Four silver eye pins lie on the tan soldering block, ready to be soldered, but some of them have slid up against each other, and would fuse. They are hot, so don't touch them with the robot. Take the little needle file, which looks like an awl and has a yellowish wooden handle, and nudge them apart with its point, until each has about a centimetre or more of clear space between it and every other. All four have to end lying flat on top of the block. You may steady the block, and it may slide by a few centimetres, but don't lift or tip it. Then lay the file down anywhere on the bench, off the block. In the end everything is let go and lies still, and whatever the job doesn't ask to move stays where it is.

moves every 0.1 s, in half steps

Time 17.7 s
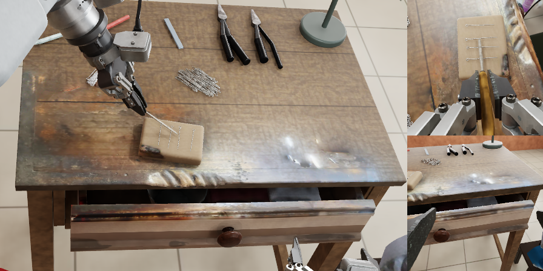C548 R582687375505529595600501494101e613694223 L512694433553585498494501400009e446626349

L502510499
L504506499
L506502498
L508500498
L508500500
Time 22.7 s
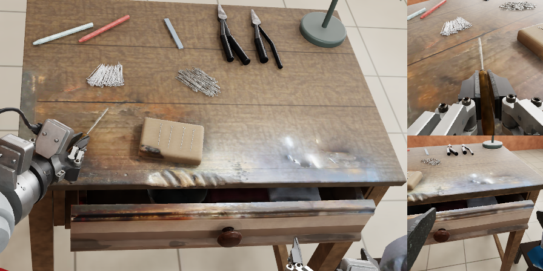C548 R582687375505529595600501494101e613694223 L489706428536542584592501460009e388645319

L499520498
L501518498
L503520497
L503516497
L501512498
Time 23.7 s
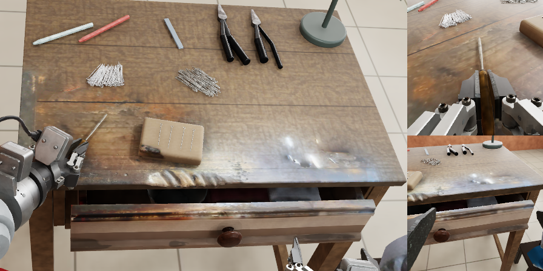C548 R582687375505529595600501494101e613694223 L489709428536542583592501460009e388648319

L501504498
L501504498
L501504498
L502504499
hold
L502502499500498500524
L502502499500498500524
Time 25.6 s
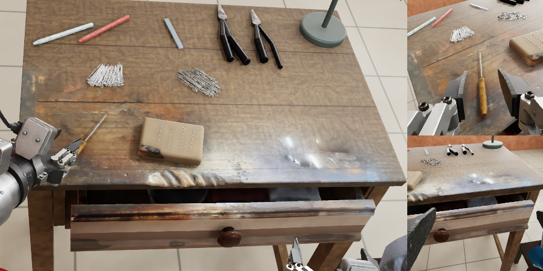C548 R582687375505529595600501494101e613694223 L484693417535542584592501461032e380641310

L500484492
L500496500
hold
hold
hold
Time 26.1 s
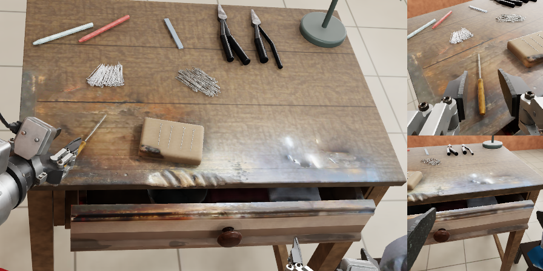C548 R582687375505529595600501494101e613694223 L484692416535542584592501461032e379640309

hold
hold
hold
hold
hold
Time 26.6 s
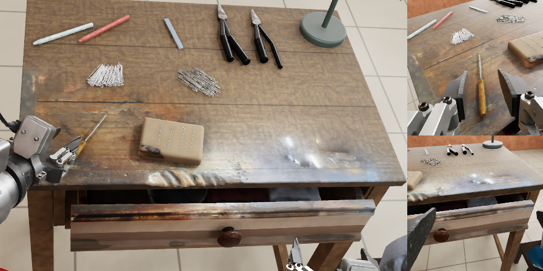C548 R582687375505529595600501494101e613694223 L484691416535542584592501461032e379640309

hold
hold
hold
hold
hold
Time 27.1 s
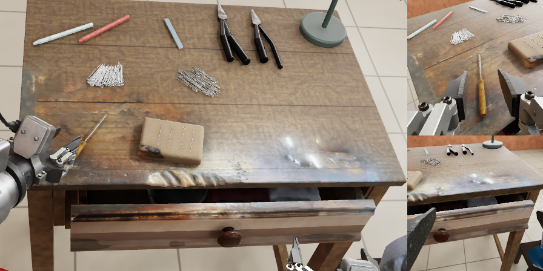C548 R582687375505529595600501494101e613694223 L484691416535542584592501461032e379640309

done
